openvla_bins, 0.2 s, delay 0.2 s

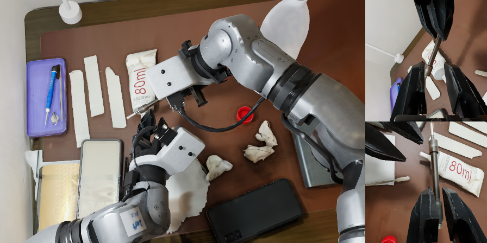R -17 -52 660, -49 33 81, -46 -89 9, 11. L -45 -4 637, 3 -77 63, 69 48 55, 22. Camera 712, 0 -32 -95

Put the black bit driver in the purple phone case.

132 126 127 130 133 113 0 132 127 129 125 125 140 71
